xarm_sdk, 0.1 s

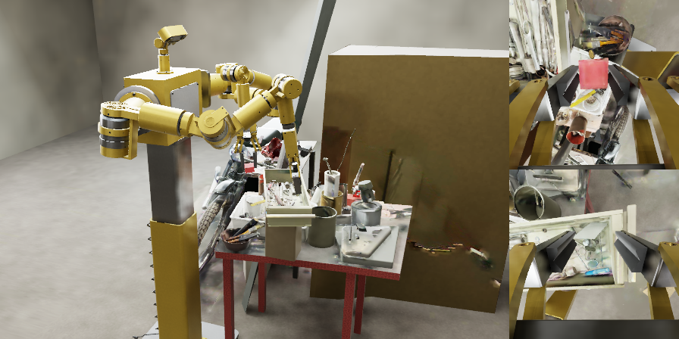R 546 -154 348, 15 12 -98, 26 -96 -8, 54. L 280 61 324, 8 -1 -100, -91 -40 -7, 38. Camera 934 -1679 985, -32 88 -34, 94 34 0
right.set_servo_cartesian([546.0, -154.3, 348.0, -175.3, -9.9, 14.0])
right.set_gripper_position(503)
left.set_servo_cartesian([280.3, 61.0, 323.9, -176.0, -2.6, -66.6])
left.set_gripper_position(356)

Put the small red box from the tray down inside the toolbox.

right.set_servo_cartesian([544.6, -210.8, 354.5, -178.2, -6.7, 11.4])
right.set_gripper_position(518)
left.set_servo_cartesian([320.0, 44.7, 341.7, -173.6, -1.4, -86.8])
left.set_gripper_position(258)
